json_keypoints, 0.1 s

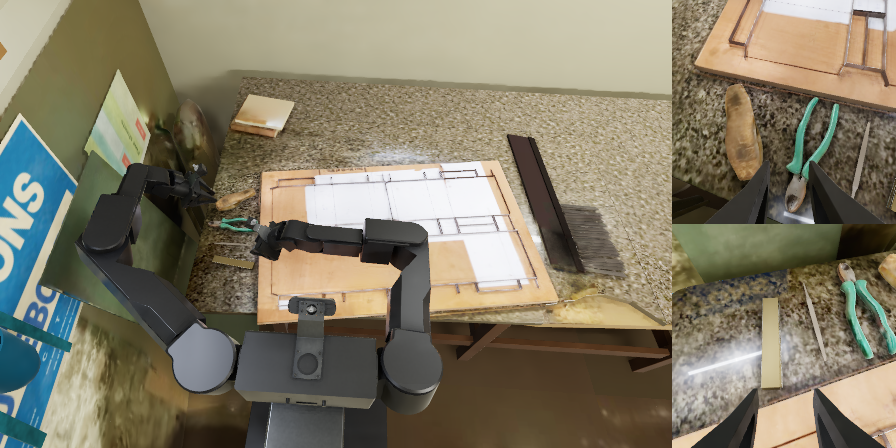R 382 204 106, 12 72 -68, 99 -17 -1, 38. L 538 368 138, 27 -66 -70, -93 -37 -1, 27. Camera -184 -46 1088, 56 1 -83, 5 -100 2
{"right": {"points": [368.3, 117.1, 187.7, 354.1, 208.9, 106.5, 410.9, 199.0, 105.8]}, "left": {"points": [505.3, 447.1, 222.1, 516.0, 359.4, 137.6, 559.5, 376.8, 138.0]}}

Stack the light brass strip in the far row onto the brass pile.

{"right": {"points": [368.9, 116.8, 189.8, 354.2, 208.8, 108.8, 410.9, 199.0, 107.9]}, "left": {"points": [505.2, 446.9, 222.2, 515.3, 358.9, 137.7, 560.1, 376.9, 138.1]}}
